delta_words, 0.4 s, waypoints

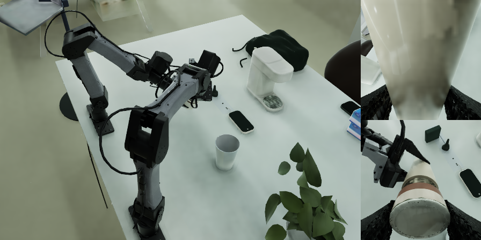R 51 765 890, -6 77 64, 100 6 2, 63. L 42 875 984, 83 45 -32, -54 51 -67, 64. Camera 999, 0 71 70, 100 0 0

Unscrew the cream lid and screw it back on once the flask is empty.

R left 1 down 14 away 11 tipaway 0 close 40 L close 41
